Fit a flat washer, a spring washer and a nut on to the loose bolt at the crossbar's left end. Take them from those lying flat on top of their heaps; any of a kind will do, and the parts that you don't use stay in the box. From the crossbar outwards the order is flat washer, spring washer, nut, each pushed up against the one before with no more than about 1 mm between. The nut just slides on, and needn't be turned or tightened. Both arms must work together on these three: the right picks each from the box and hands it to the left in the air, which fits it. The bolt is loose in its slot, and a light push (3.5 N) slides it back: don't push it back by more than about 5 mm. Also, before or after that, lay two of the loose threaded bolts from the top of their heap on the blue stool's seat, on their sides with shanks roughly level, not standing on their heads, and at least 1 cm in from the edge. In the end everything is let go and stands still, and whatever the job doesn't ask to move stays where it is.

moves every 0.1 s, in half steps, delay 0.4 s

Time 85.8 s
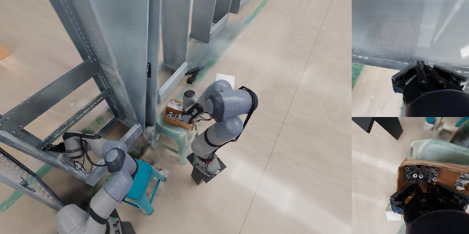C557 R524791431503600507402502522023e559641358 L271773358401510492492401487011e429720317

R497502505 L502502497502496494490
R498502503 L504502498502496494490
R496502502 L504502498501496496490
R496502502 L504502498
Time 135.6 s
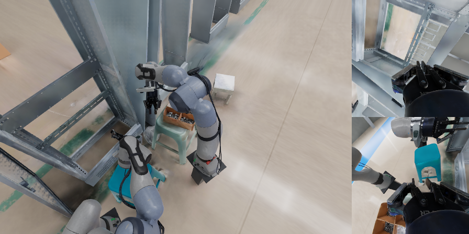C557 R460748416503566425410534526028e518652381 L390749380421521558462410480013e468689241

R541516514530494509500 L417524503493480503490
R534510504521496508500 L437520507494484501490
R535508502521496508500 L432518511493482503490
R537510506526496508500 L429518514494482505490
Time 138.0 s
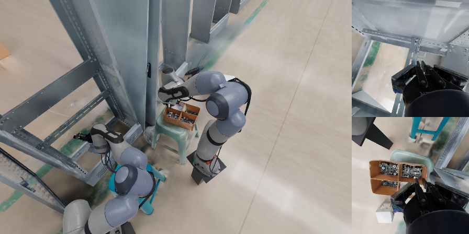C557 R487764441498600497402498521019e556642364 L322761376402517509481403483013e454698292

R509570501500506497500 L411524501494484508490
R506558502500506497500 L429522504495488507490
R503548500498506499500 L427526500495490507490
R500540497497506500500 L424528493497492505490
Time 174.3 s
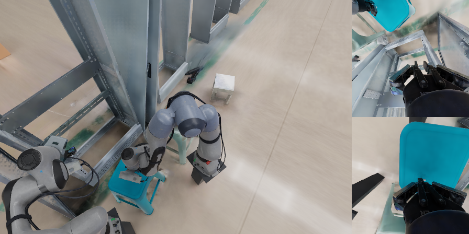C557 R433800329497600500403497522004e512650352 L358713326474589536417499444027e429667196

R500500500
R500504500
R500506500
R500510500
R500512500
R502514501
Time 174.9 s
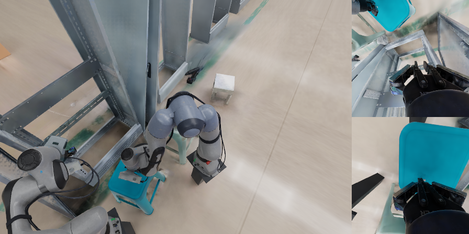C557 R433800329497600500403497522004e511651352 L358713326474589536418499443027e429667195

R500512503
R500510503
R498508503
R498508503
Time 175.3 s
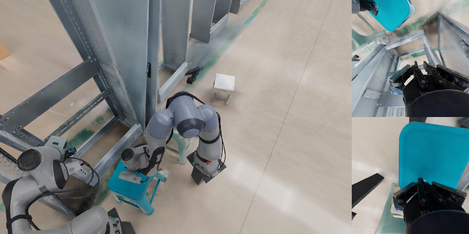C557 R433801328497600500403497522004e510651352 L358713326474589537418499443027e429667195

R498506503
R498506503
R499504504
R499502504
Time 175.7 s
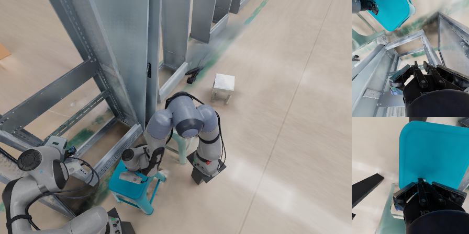C557 R433802328497600500403497522004e509652352 L358713326474589537418499443027e429667195

R499502504
R499502504
R499502504
R499502504
R499502504
R498502503
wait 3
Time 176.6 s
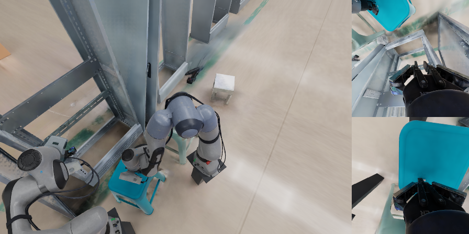C557 R433803329497600500403497522004e509652352 L358713326474589537418499443027e429667195

R500500497500498500516
R500500497500498500516
R501500498500498500516
hold
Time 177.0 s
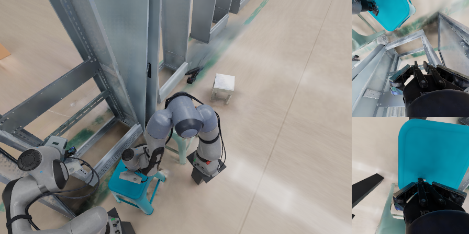C557 R433803329497600500403497523004e509652352 L358713326474589536417499444027e429667195

hold
hold
hold
hold
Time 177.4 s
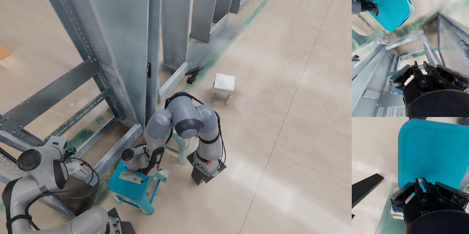C557 R433803329497600500403497523020e509652352 L357713326473589536417498444027e429667195

hold
hold
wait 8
R501486498
R501470498
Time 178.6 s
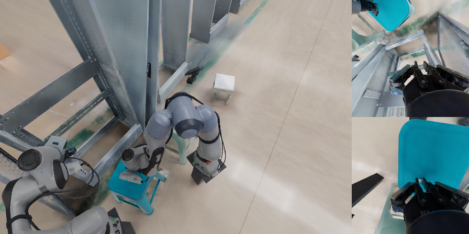C557 R433803329497600500402497521020e509652352 L357713326473589536417498444027e429667195

R516440523
R530412548
R546406571
R564412586
R576426590
R569450563
R567456561
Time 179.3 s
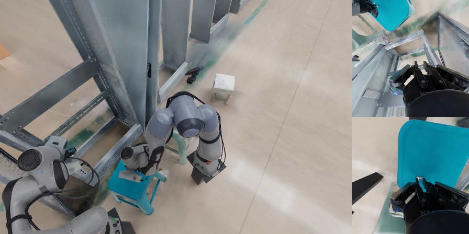C557 R432797333496600500402496520020e514650352 L357713326473589536418498444027e429667195

R566458563
R568454574
R571450584
R574446586
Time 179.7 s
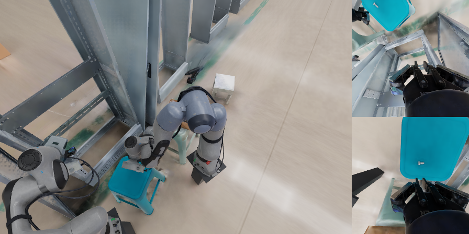C557 R439790344496600501402496520020e525645354 L357713326473589536418498443027e429667195

R575444584
R562454555
R560454554
R562456555
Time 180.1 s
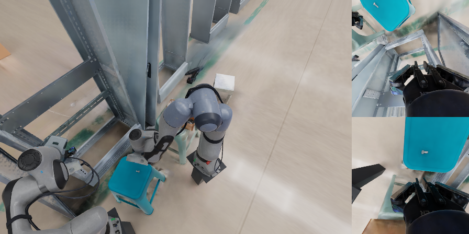C557 R445786355497600501402497520020e533643355 L357713326473589536418498443027e429667195

R567454569
R555462553497506500500
R557458554496506502500
R560458557
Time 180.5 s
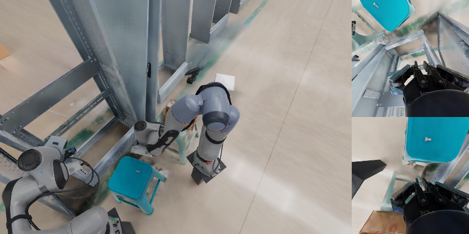C557 R451782365497600502402497520020e542641355 L357713326473589536418498443027e429667195

R566454566
R555462551
R557460554
R560458557
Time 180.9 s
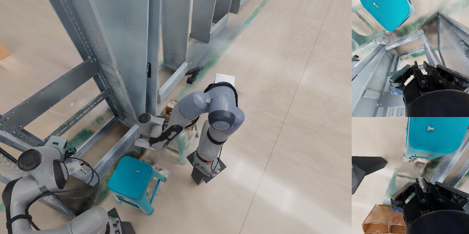C557 R456778374497600501402497521020e549641356 L357713326473589536418498443027e429667195

R567456569
R557462554
R558462557
R561460560
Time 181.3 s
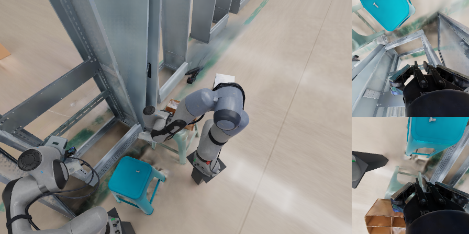C557 R462774383497600500402497522020e556641355 L357713326473589536418498443027e429667195

R566458570
R570458578
R570458581503502500500e554514462
R569458580e545512463
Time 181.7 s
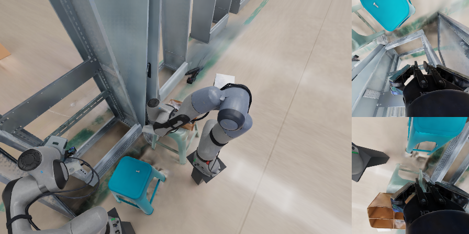C557 R467770393497600499403497522020e562642354 L357713326473589536418498443027e429667195

R568462581503506500500
R564466583501508498500
R564470583501508498500
R549474559501506498500
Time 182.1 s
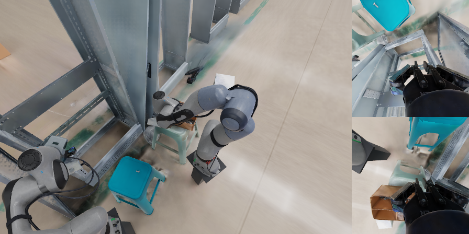C557 R475767405497600500403497522020e566643353 L357713326473589536418498443027e429667195

R548480560501506496500
R550482564501508496500
R555486578501510496500
R560490588499512494500
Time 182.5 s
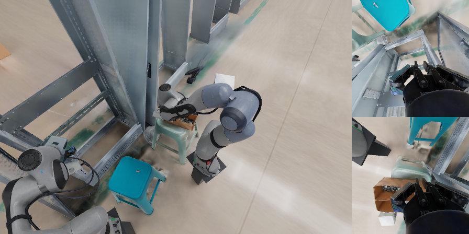C557 R483765417496600500403496526020e568643352 L357713326473589536418498443027e429667195

R562496592499512492500
R561502594499512492500
R552530583499510492500
R544550567499508492500
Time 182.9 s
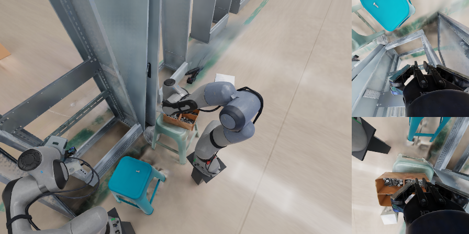C557 R489763426495600501405495530020e567643352 L357713326473589536418498443027e429667195

R533562555499506492500
R523556540500504493500
R514550529500502493500
R506540519
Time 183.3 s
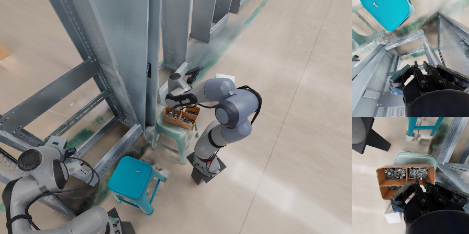C557 R496765437496600500406497535020e563642356 L357713326473589536418498443027e429667195

R504534512
R503526509
R503522507
R501520506
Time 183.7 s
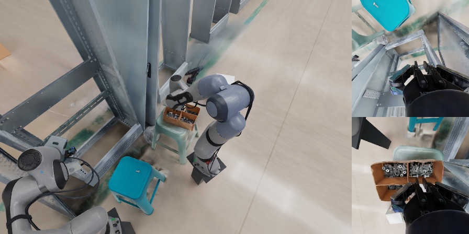C557 R499774441500600500407500536020e556641362 L357713326473589536418498443027e429667195

R500518503
R499520502
R500520500
R498516499
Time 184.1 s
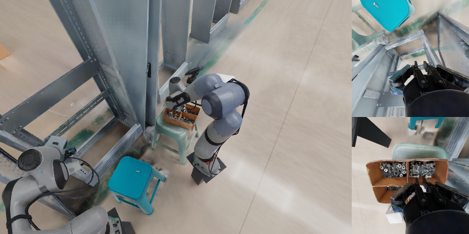C557 R499778442501600501407501536020e552641365 L357713326473589536418498443027e429667195

R498510496
R496506495497504505500
R496502495497504505500
R495500494497504505500
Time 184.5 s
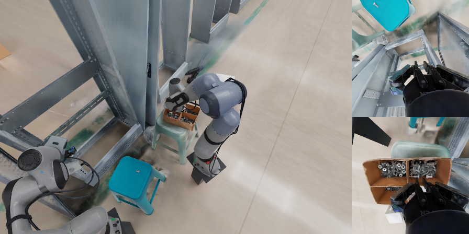C557 R500781443502600501406501535020e550642366 L357713326473589536418498443027e429667195

R495500494497502505500
R495500494497502505500
R495500494497502505500
R495500494497504505500
R495500494497504505500
R495500494497504505500
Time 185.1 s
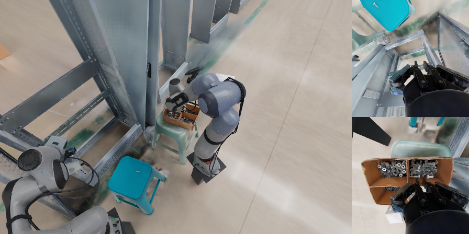C557 R500781443502600502406501535020e550642367 L357713326473589536418498443027e429667195

R495500494497504505500
R495500494497504505500
R495500494497504505500
R496500495
R498500496
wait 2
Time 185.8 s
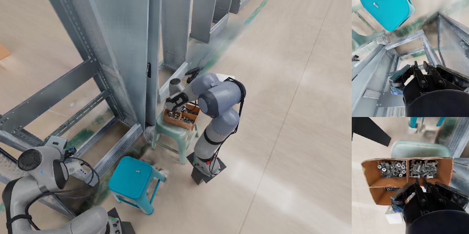C557 R500781443501600501407501536020e550642367 L357713326473589536418498443027e429667195

hold
hold
hold
hold
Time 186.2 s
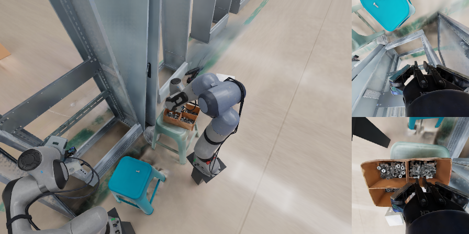C557 R499781443500600500407500537020e550642367 L357713326473589536418498443027e429667195

hold
hold
hold
hold
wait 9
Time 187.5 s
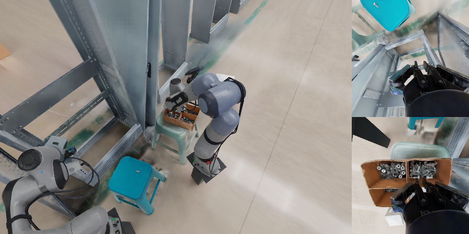C557 R499781443500600500407500536020e550642367 L357713326473589536418498443027e429667195

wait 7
R498504499500498500500
R500508497500494500500
R498514496500492500500
R498520496500492500500
R498524499
R497526500
R498528503
R498530506
R498530506
